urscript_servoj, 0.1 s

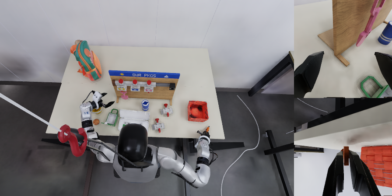R joints 33 -58 -22 -5 -103 -14 12, 194 -434 25, 68 -43 -60, 52 85 -2, 7. L joints -39 48 10 31 -19 21 -68, 376 220 105, 63 -70 -35, -72 -69 9, 81. Camera -107 -45 1069, 46 1 -89, 4 -100 1
servoj([0.5799, -1.0114, -0.3842, -0.0831, -1.8007, -0.2504, 0.2144]) # right
rq_move(234) # right
servoj([-0.6763, 0.8359, 0.1681, 0.5374, -0.3391, 0.3665, -1.1810]) # left
rq_move(0) # left

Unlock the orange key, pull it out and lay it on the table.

servoj([0.5731, -1.0554, -0.2858, -0.0418, -1.7632, -0.1570, 0.2098]) # right
rq_move(255) # right
